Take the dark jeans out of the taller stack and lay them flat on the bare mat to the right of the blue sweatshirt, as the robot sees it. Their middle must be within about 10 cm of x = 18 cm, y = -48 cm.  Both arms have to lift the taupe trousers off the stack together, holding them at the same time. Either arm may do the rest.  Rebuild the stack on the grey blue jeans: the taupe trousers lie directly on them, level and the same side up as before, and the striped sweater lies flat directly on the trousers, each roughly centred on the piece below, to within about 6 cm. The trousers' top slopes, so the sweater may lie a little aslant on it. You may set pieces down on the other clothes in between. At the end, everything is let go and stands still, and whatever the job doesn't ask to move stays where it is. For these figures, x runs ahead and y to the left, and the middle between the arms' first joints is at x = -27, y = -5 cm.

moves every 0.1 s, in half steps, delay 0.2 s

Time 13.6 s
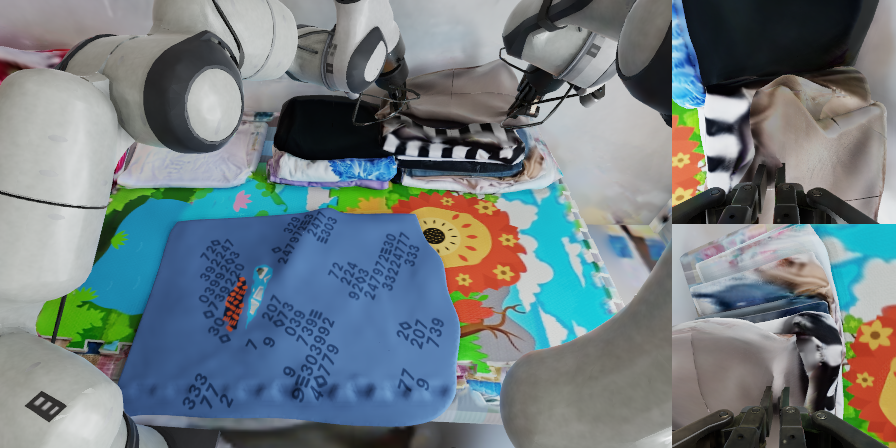C548 R601634457490592539479536409009e583533322 L543638471538583540501456590011e452560351

R490382467504500498491 L500364478506492497490
R490380465 L503360476506490497490
R490380463502502498491 L503358476506490497490
R490378463502502498491 L503356474509490495490
R490376463502502496491 L501354476509490495490
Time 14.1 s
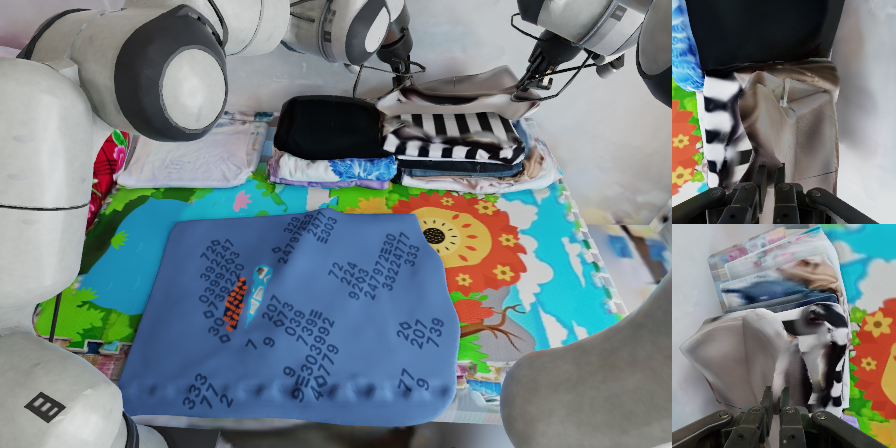C548 R601616455490590543478540411010e581528314 L542622469537582543500454589011e450552346

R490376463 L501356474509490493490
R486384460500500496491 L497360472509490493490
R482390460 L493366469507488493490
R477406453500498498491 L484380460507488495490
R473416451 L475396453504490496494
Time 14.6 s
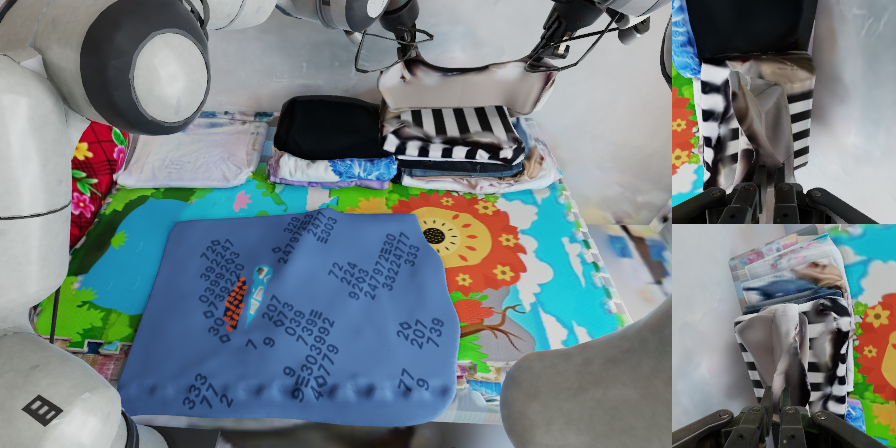C548 R600598452490588546478543412007e578525305 L542604466537580547499450587008e449545340

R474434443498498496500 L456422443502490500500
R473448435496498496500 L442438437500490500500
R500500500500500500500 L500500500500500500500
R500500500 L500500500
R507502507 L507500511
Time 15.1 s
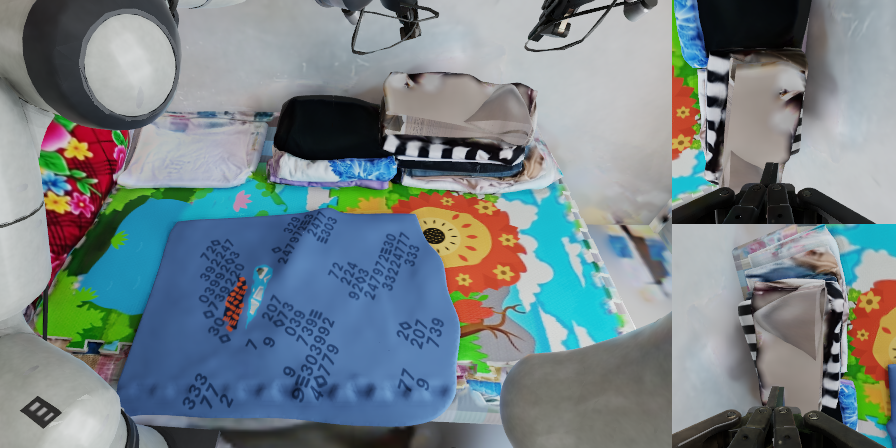C548 R594588447488588546479543412000e576523299 L541593459537579549496449586000e446538333

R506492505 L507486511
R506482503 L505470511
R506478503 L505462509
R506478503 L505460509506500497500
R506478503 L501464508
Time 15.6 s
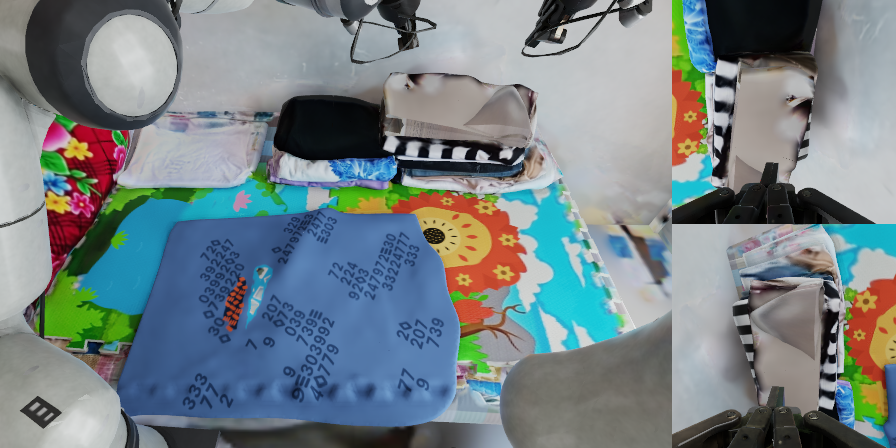C548 R594591447488589545479541412000e577523300 L541597459537580547497450587000e446538333

R504478500 L500472504
R502482498 L498482502
R502484496 L496492498
R503490494 L496500498
R501496492 L496504498
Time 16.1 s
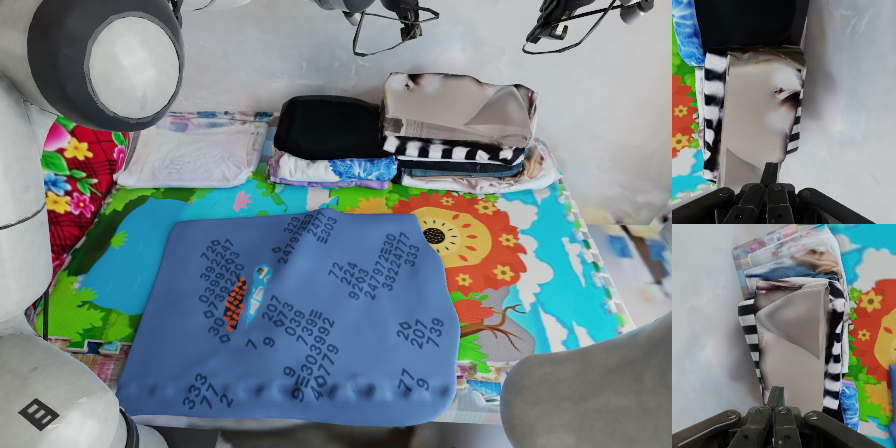C548 R594589448488588546478543412000e576523300 L542592460538578550496448585000e447538333

R501500494 L496504498
R501504494 L496504496
R503504494 L498504496
R503504494 L498502498
R503504494
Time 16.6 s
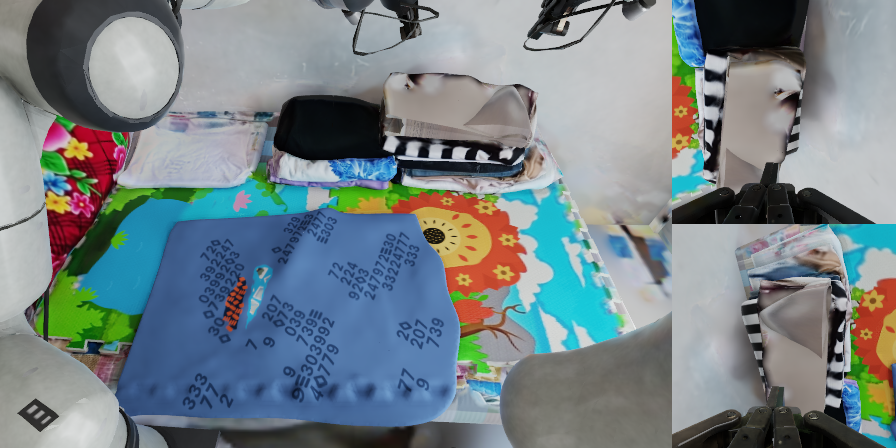C548 R594587448489588547478544413000e576522299 L541592460538578550496448585000e447538333

R503504494
R503504494
R502502496
R502502496
hold
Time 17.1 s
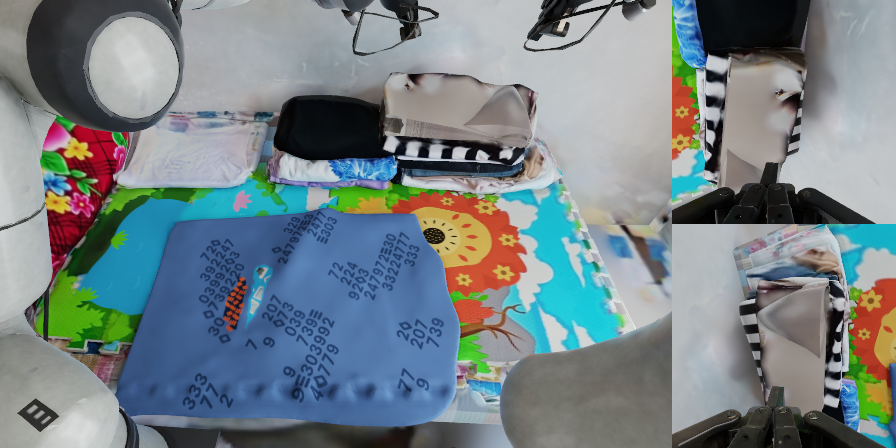C548 R594588448488588546478543412000e576523299 L541593460538578549496448585000e447538333

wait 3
R498504504
R495506510
R487512523498498498514
R482518536496500496509
R471530559494500495518
R465540581492500495507
R460546604492500495523
R459550616492500495514
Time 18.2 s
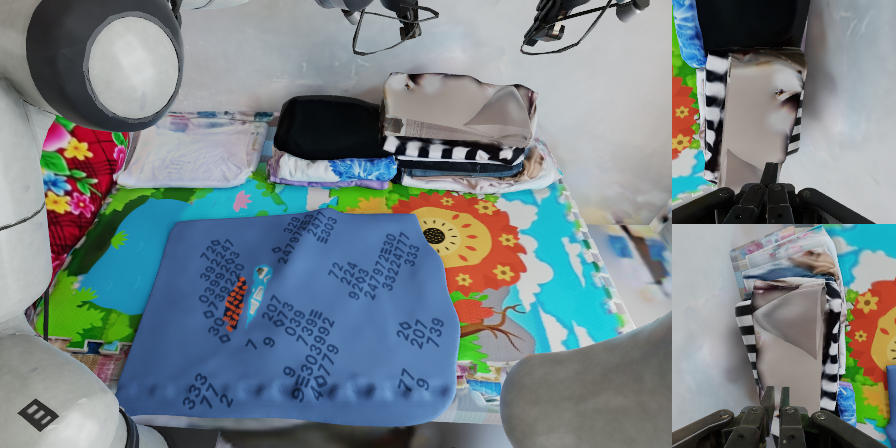C548 R592590449490589544479542412013e576523301 L541593460538578549496448585000e447538333

R466542605494500497511
R466544605494502497510
R467544603492502497510
R470536589494500497509
R468542593492500497506
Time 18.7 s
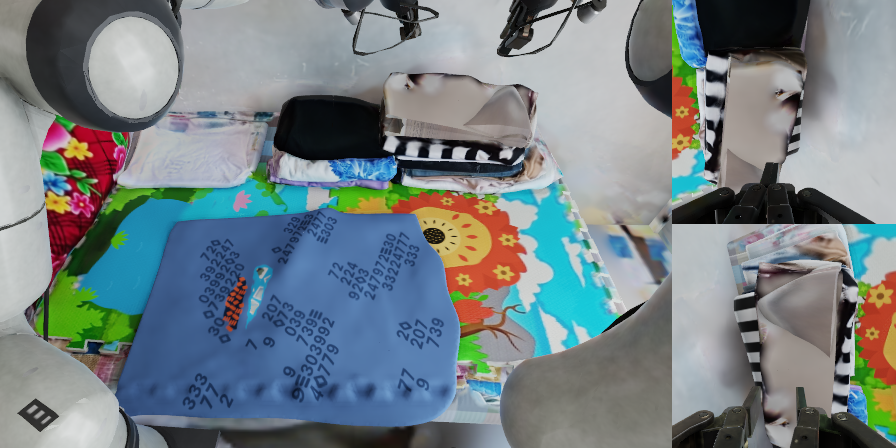C548 R586598461493591540480538410038e577528314 L541593460538578549496448585000e447538333

R470550595492500497506
R473546586492500497505
R473548584492500497500
R475546578494500497500
R478542572494502495500
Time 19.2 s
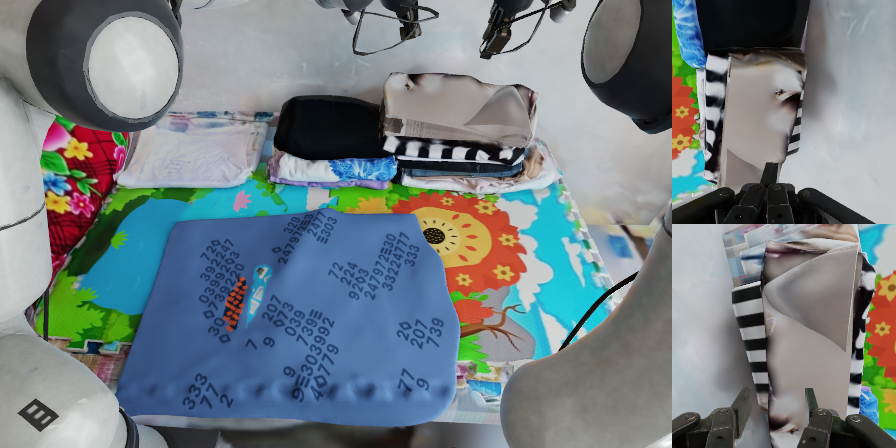C548 R581605471495593535480534408048e577536326 L541593460538578549496448585000e447538333

R483536563
R484532557
R484528551496500498500
R485526545
R485526543
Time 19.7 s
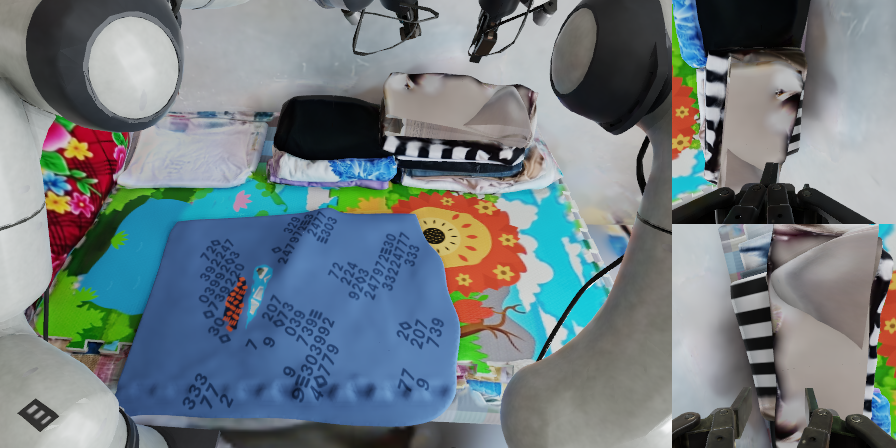C548 R579611478496595532479531407048e577543335 L541593460538578549496448585000e447538333

R485526543
R486526541498500496500
R484528538
R484524536
R486520533
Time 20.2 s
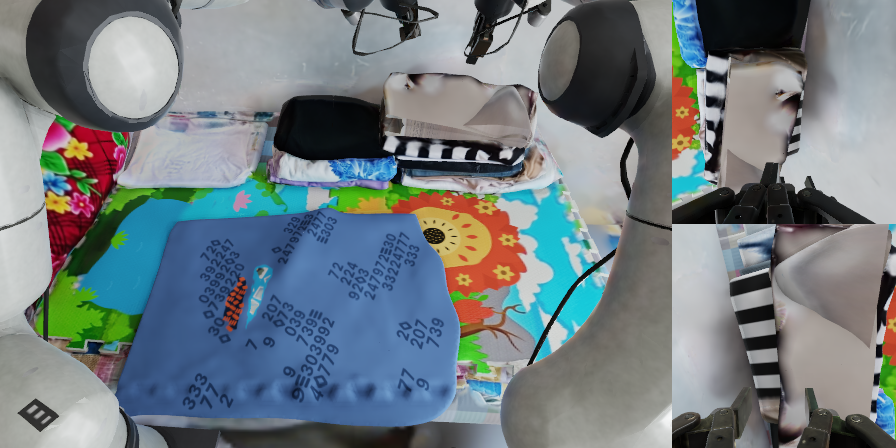C548 R578613481496595530479529407048e577547339 L541593460538578549496448585000e447538333

R489518529
R489514525
R489514523
R489510523
R492504521
